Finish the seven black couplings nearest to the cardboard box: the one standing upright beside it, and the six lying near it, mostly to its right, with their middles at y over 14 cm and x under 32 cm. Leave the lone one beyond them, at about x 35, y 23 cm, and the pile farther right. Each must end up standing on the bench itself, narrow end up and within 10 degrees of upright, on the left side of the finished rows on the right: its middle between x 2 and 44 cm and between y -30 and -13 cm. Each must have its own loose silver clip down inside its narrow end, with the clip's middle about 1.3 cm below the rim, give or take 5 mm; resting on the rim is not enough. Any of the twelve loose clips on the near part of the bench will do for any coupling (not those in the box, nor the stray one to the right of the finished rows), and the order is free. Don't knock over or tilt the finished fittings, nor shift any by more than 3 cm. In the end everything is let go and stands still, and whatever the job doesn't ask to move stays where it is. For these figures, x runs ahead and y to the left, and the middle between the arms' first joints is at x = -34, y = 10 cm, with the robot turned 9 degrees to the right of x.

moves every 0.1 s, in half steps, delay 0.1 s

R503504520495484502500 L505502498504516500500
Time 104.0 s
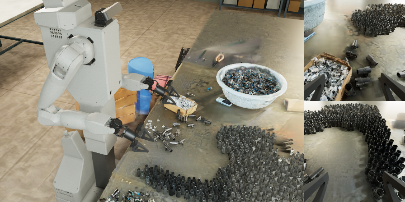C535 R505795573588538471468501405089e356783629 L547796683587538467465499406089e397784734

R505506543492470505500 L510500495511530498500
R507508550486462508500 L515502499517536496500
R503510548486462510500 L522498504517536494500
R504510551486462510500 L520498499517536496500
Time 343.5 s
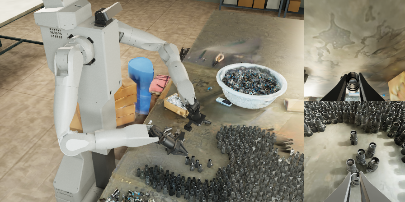C535 R554811574584553485480503402014e402776558 L579819649527591532424500565019e530738729

R472464455498466493500
R468468454496468494500
R471468459497468492500e465442440
R471468463498466493500e469444447
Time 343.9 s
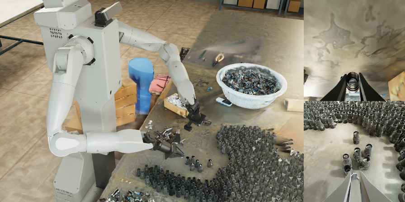C535 R547807568586551507505505400014e395765544 L579819649527591532424500565019e530738729

R483476472498480495500
R497486480495488496500
R507490494498488495500
R517494506498490495500
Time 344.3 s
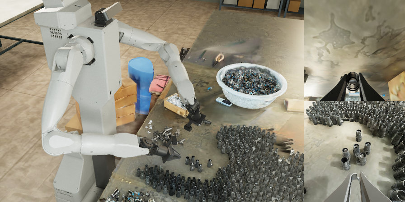C535 R543806565584551520520505402014e392759538 L579819649527591532424500565019e530738729

R529488502496498494500
R530480501497500492500
R528480506498498493500
R523488507
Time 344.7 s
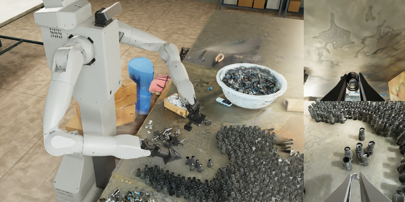C535 R545808566583551522522505403014e394760538 L579819649527591532424500565019e530738729

R524488505
R520482503498500495500
R519482505498500495500
R522484504496500494500
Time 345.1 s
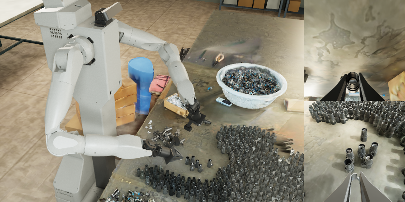C535 R546809567583551522522506403014e395761540 L579819649527591532424500565019e530738729

R524488505496500494500
R520484503
R515480499
R512478496498498495500
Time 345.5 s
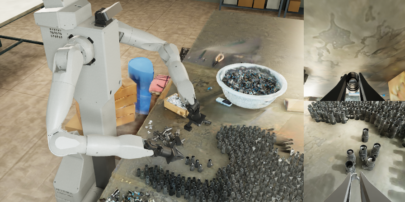C535 R548811569583551522522505403014e397762541 L579819649527591532424500565019e530738729

R512478496498498495500
R512478496498500495500
R510484497
R505492498
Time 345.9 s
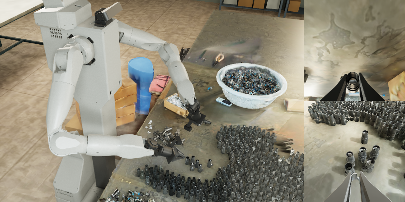C535 R549809568584550521522504403014e397762541 L579819649527591532424500565019e530738729

R502496501
hold
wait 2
R507504505
R513512511497500501500
